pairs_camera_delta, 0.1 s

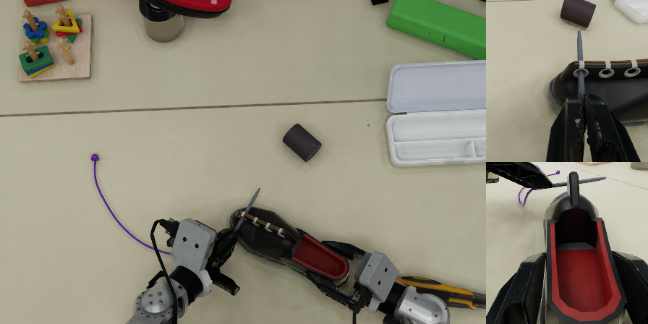R 116 147 901, -85 -41 34, 51 -80 32, 49. L -17 108 897, 56 -52 64, 83 38 -41, 5. Camera 930, 0 -36 -93

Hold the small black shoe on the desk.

R: position x=+0 y=+0 z=+0 rotation rx=-0.1 ry=+0.0 rz=+0.0 grip=-42 | L: position x=+9 y=-15 z=+7 rotation rx=-0.4 ry=-0.3 rz=-0.2 grip=-5
